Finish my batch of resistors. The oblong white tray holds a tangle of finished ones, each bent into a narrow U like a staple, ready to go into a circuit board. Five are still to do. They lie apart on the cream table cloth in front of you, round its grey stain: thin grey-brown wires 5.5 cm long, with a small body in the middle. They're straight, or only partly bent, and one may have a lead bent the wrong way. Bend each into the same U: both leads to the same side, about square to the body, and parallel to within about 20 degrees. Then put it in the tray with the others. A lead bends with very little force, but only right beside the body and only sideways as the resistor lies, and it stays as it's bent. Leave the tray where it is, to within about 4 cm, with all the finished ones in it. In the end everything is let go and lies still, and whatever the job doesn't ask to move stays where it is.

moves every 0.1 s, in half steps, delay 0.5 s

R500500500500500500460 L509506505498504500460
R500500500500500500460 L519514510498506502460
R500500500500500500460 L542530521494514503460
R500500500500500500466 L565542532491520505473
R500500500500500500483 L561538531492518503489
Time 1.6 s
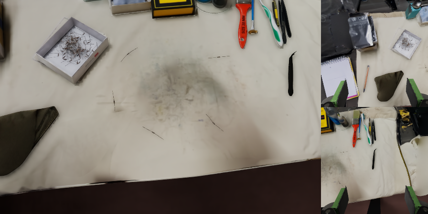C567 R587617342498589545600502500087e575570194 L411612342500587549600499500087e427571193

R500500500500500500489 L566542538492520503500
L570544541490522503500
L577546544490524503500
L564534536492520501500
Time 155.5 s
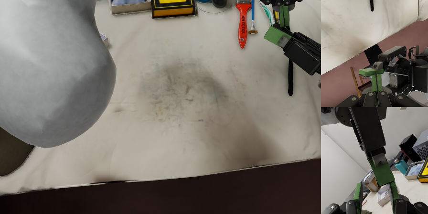C567 R551649353420489558538566565044e645601222 L559648356525583451591463484000e467572298

R506510519550478490500
R506506521550480490500 L498500496
R506504521549480492500 L498500496
R505500523551480494500 L498500496
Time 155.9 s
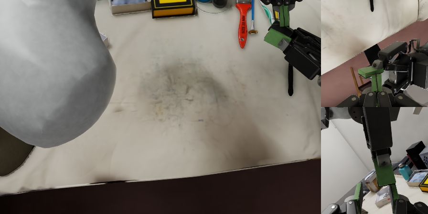C567 R552649354415481549534551579044e648603228 L559648356525583451591463484000e467572298

R505498523547482498500 L498500496
R503498523542484499500 L498502496
R504496521534488502500 L498502496
R502496518526492503500e514572520 L498504496
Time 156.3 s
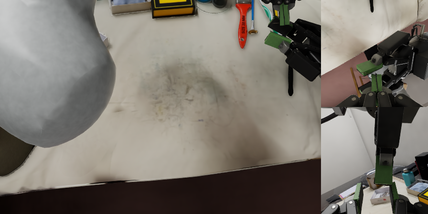C567 R552651355409477534527528592044e651605238 L559648356526583451591463484000e466572298

R504496515517496506500 L498504496
R507496511511500505500 L498504496
R507496509507502507500 L498504496
R507496509505502507500 L498502496
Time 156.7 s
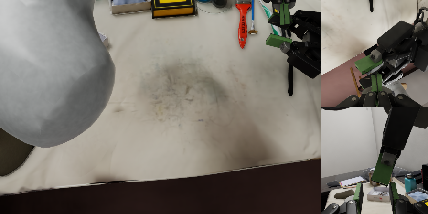C567 R552652356405476520519507598044e653608245 L559647356526584451591463484000e466572298

R507496509503500504500
R507494509503502506500
R505494507
R503494504
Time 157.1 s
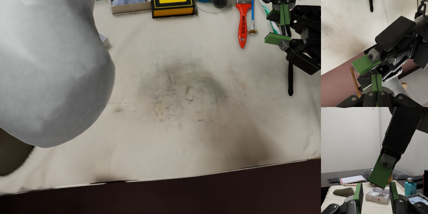C567 R552652357405475516517501599044e654611248 L559648356526583451591463484000e466572298

R502496502
hold
hold
hold
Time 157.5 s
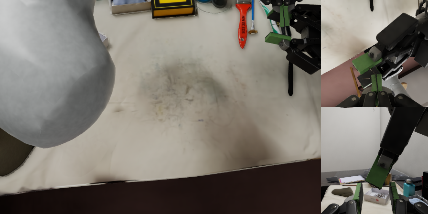C567 R553652358405473516517498599044e654614248 L559648356525583451591463484000e466572298

hold
hold
R498502498
R498502498
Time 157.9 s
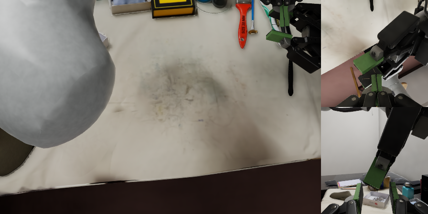C567 R553651358406471517518499598044e655618247 L559648356525583451591463484000e466572298

R498504498
R498504498
R498504496
R498504496
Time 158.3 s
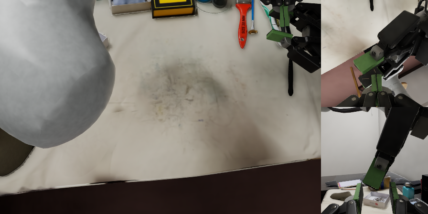C567 R553651359406471517518500598044e655618247 L559648356525583451591463484000e466572298

R498506496
R498504496
R497504496
R497504496
R498502498
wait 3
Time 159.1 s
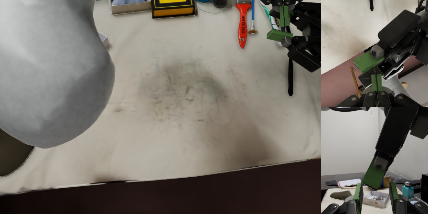C567 R553651358405472517517500598044e655617247 L559648356525583451591463484000e466572298

hold
R502502500500500500526
R504506500500500500526
R512508499500500500525
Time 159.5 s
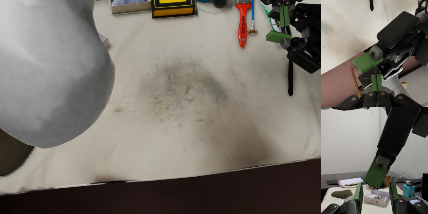C567 R553651358405473516517500599044e655616247 L559648356525583451591463484000e466572298

R520512498500500500511
R531508496
R537502494
R533498492
R533490490
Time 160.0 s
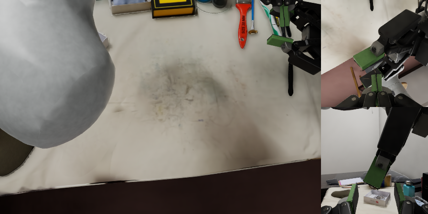C567 R553651358405473517517500598070e655616246 L559648356525583451591463484000e466572298

R531482490
R527478493500494500481
R521478494500494500481
R515484496502496500466
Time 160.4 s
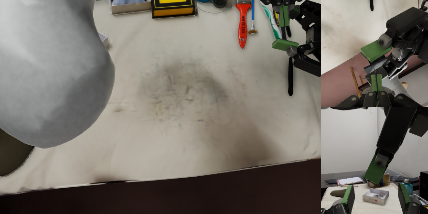C567 R556652358405473518519500598070e654615244 L559648356525583451591463484000e466572298

R510492497502496500483
R508494497502496502485
R506496497
R506494497
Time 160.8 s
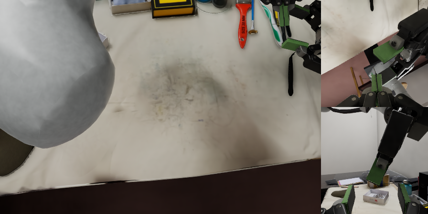C567 R559649357405473518519500598051e654613242 L559648356525583451591463484000e466572298

R506496497
R508498499
R508500501
R506502503
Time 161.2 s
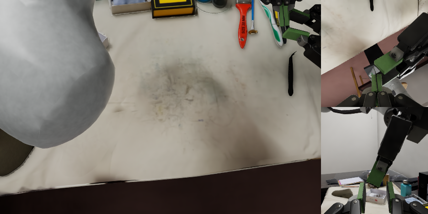C567 R560649357405474518519500598035e654613242 L559648356525583451591463484000e466572298

hold
R498504500
R496504500
R496502502
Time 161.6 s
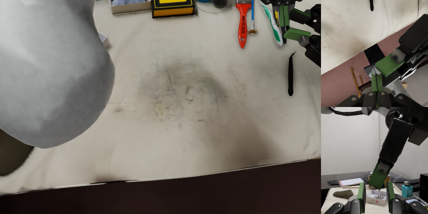C567 R560648356405472517518500598035e654613242 L559648356525583451591463484000e466572298

R496500502
hold
hold
hold
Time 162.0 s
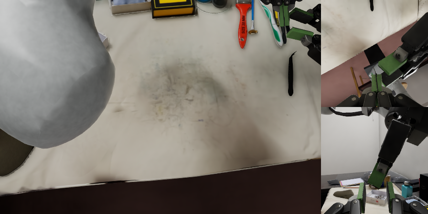C567 R561648356405472517517500598035e654613242 L559648356525583451591463484000e466572298

hold
hold
R496500503
R491502507
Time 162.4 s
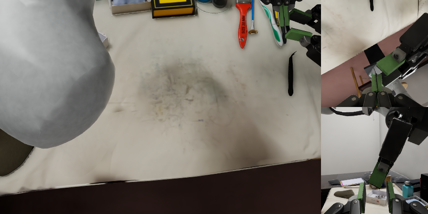C567 R560648356405472516517500599035e654613242 L559648356525583451591463484000e466572298

R483506508
R477508509
R474510511
R474510511
R479508510
R479506510
R477504509504504502500
R479502510504506502500
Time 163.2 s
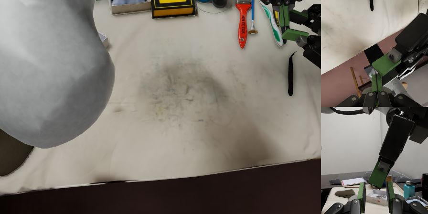C567 R558649356405473515515500599035e654613244 L558648356525583451591463484000e466572298

R477502509504506502500
R477502507505506505500
R479500506505506505500
R479498506505506505500
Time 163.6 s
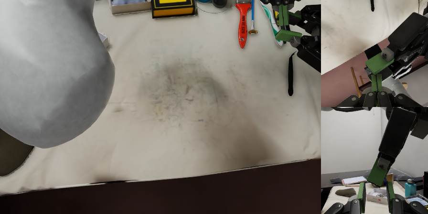C567 R556651357404474515515501599035e654613246 L558648356525584451591463484000e466572298

R483496506505506505500
R485496504505506505500
R488496503505506505500
R490496503505506505500
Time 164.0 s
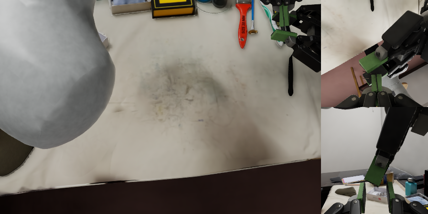C567 R554652358404475514514502599035e654613247 L558648356525584451591463483000e466572298

R490496503505506505500
R490496503505506505500
R492494503503506504500
R494494501502504504500
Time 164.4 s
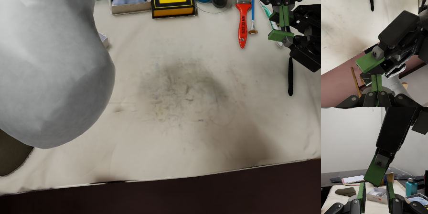C567 R554652358404475514514502599035e654614248 L558648356525584451591463483000e466572298

R498494502
R502496500
R504496500
R504498498
R504498498
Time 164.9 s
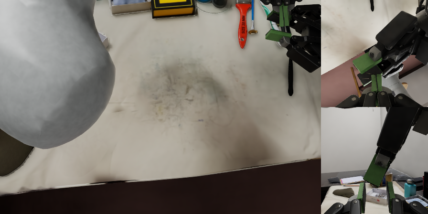C567 R552652358405473515516500599035e655616248 L558648356525584451591463483000e466572298

R504498498
hold
hold
hold
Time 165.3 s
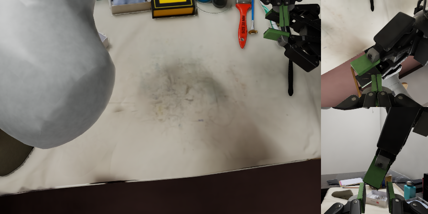C567 R552651358405472516516500599035e655617248 L558648356525584451591463483000e466572298

hold
hold
R498502500500500498475
R498502500500500498475
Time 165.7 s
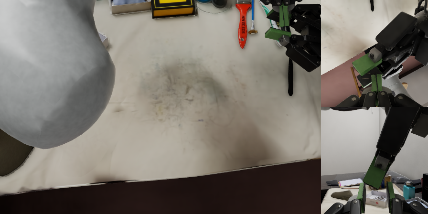C567 R553651358406472516517500599035e655617247 L558648356525584451591463483000e466572298

R498502500500500498475
R497502496500498498493
R497502496
R497502496
R497502496
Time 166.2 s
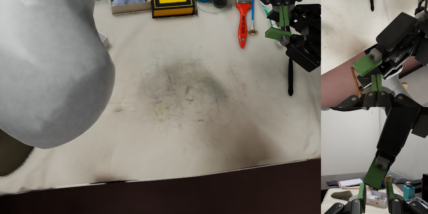C567 R553651359406472517518500598017e655617247 L559648355525583451591463484000e466572298

R497502496
R497502496500498500535
R496502498500500500535
R498502498500500500534
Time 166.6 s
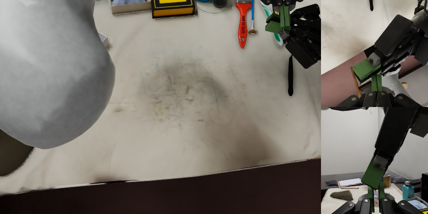C567 R553651359405472517518500598010e655617247 L559648355525583451591463484000e466572298

R502502502500500500520
R505502505500502500506 L504502497
R505502507 L504502497
R505502507 L504502497
R505500507 L502502496
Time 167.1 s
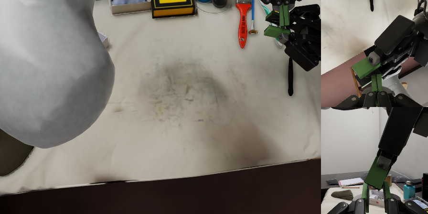C567 R552651358405473516517500599038e655616247 L558648356526583451591463484000e466572298

R505500507
R505502505
R505502505
R503502504
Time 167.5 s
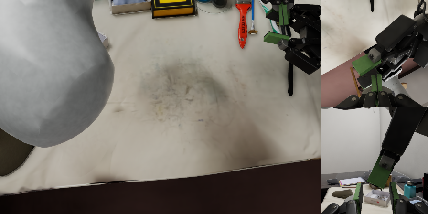C567 R552651358405473516517500599044e655616247 L558648356526583451591463484000e466572298

hold
hold
hold
hold
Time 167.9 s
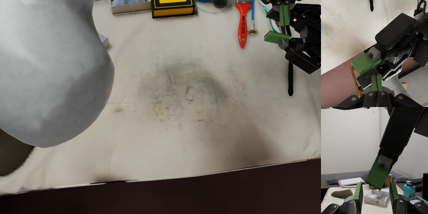C567 R552651358405473516517500599044e655616247 L559648356526583451591463484000e466572298

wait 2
L498498502
L494494501
L477492505
L463492508502498502500
R504496500 L434500512506498503500
R508494499 L410508513508498503500
R508494499 L414506510508500503500
R521488494 L409512505509500505500
R531484492 L409518503511502507500
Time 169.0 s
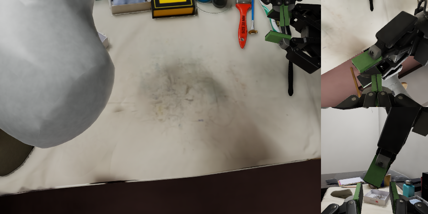C567 R552652358405473517517500598044e655616247 L558648356525583451591463484000e466571298

R544478489 L405526505511502507500
R548474484 L403528504511502507500
R542476483 L401528506511502507500
R534480482496494498500 L401528506513502506500
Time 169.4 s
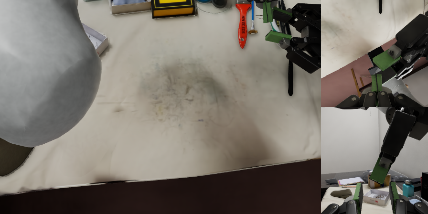C567 R553652359405473517518500598044e655616246 L550650359526584453592463485000e463568296

R520488484494492497500 L403526504513502506500
R510492485495492495500 L405524503513502506500
R504496486495492495500 L405522501511502507500
R502496486495492495500 L407522503511502507500
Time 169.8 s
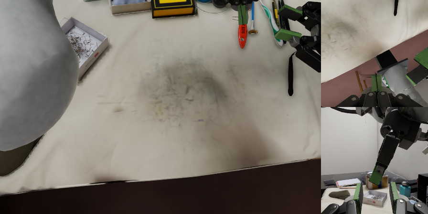C567 R559649359406471519520498598044e654616244 L539655361524587457593467485000e459563294

R502496486495492495500 L409522503511502507500
R502496486495492495500 L411522505511502505500
R503498488495494495500 L413520504511502505500
R503502490497494496500 L415518504511502505500
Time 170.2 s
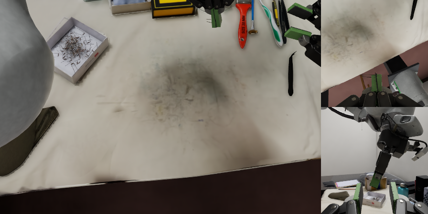C567 R561648358406470519521498598044e654615242 L528660363523589461594469484000e455560291

R503502492 L417518504511502507500
R503502494 L419516502511502507500
L419516502511502507500
L421516503511504505500
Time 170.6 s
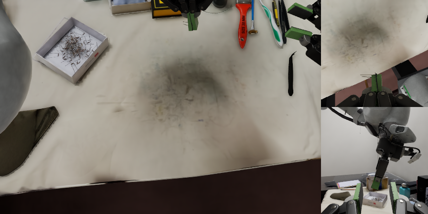C567 R561647357406471517518500598044e654613242 L516666365521591466595472484000e451557289

L421514503511504505500
L423514503509504505500
L423512503509504505500
L425512505509504505500
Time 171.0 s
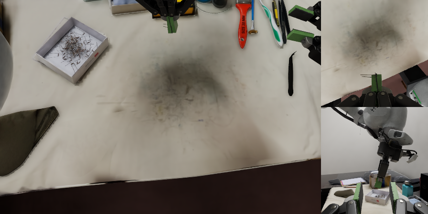C567 R561648356405473516516500599044e653611242 L507670366519593470596475484000e448556288

L427512505509504505500
L429510504509502505500
L429510504509502507500
L431510502509504507500
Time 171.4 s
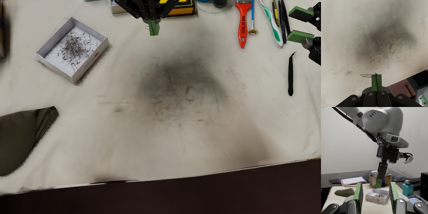C567 R561648356405474516516500599044e653611242 L499674367518594473596477484000e447555288

L431510502509504505500
L433508502509504505500
L433508502509504505500
L433506502509504505500
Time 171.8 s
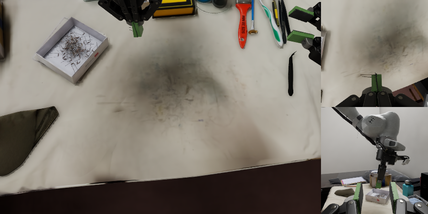C567 R561648356405474516516500599044e653611242 L491678369517596476596479484000e445554287

L435506502509504505500
L435506502509504505500
L435506502507504505500
L437506501507504505500
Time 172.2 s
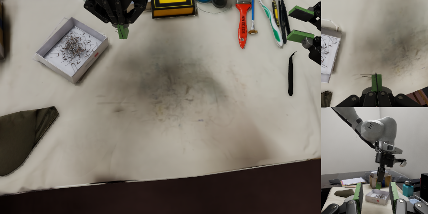C567 R561648356405473516516500599044e654612242 L483681370515597479597481484000e443554287

L439506501507504505500
L441508503507504505500
L441508503507504505500
L441508503507504505500
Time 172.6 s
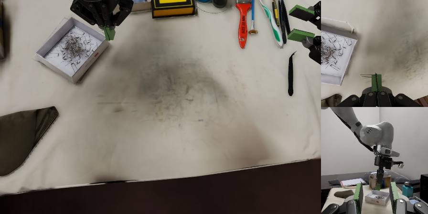C567 R561647356405472516517500599044e654613242 L476685372514597482597483485000e442553288

L443510503507504505500
L443512503507504505500
L447516504507506505500
L451522502507506507500
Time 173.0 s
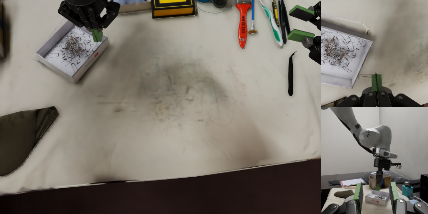C567 R561648356405472516517500599044e654613242 L469688373513598485598485485000e441553288

L453526504505504507500
L455530505505504507500
L461536507503504504500
L467538506503506504500
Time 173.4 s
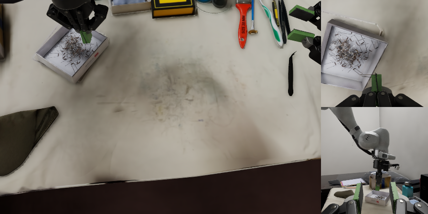C567 R561648356405472516517500599044e654613242 L463691373512598488598486485000e440553289

L475536507502504504500
L485530506
L491526507
L495522507
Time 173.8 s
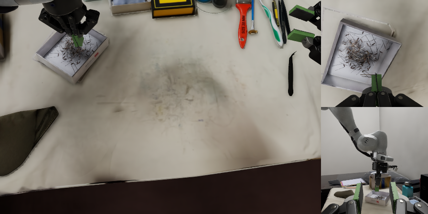C567 R561648356405472516517500599044e654613242 L458694373511599490598488485000e440554290

L497520508
L499520508
L499516508
L499514508
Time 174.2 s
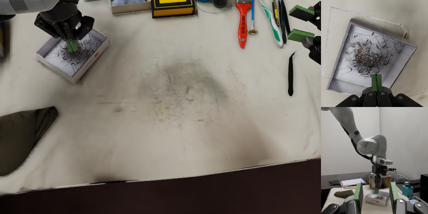C567 R561648356405472516517500599044e654613242 L455699373508599490598490484000e441555292

L499510508
L501506508
L501504510
L501502510
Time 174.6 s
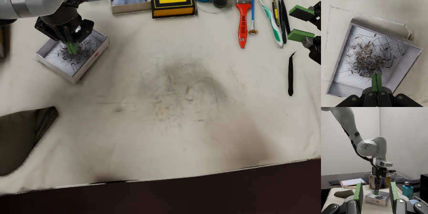C567 R561648356405472516517500599044e654613242 L455702373508599490598491484000e442556293

L501502508
L501502508
L501502506
L502502504
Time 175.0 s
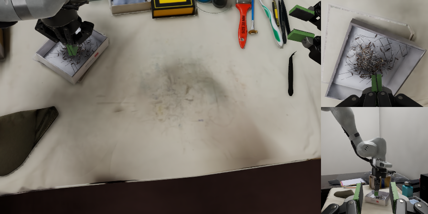C567 R561648356405472516517500599044e654613242 L454703373508599491598490484000e442557294

hold
hold
hold
hold
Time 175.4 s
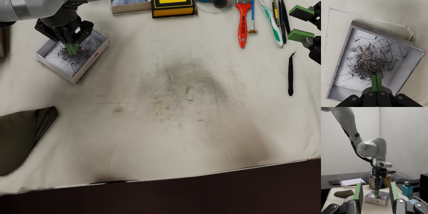C567 R561648356405472516517500599044e654613242 L454703374509599491598490483000e442557295

hold
L500498498500500500517
L500496498500500500517
L500496498500500500516
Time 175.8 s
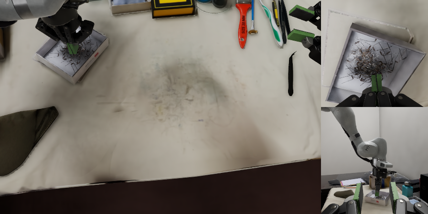C567 R561648356405472516517500599044e654613242 L454703374509599491598490483000e442557295

L500496498
L500486496
L500476496
L499450490
L500426484
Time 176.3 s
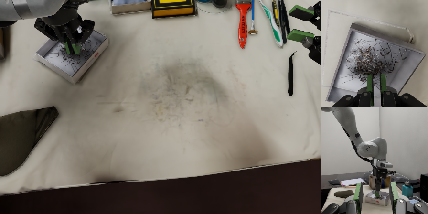C567 R561648356405472516517500599044e654613242 L454703374509599491598490483017e442557295

L497394473
L492370465
L491370461
L491380455
L491410455
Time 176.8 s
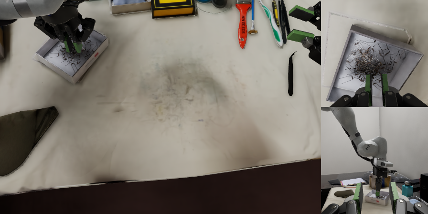C567 R561648356405473516517500599044e654613242 L455701375510599491598489483017e440556293

L491436459
L490466465
L489484471
L489494474499498506500
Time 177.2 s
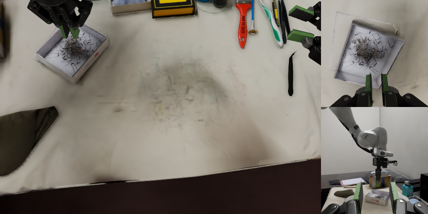C567 R561648356405473516517500599044e654613242 L456683374511599491598488482017e435551285

L489496476499498506500
L488494478499498506500
L492492483
L495490487
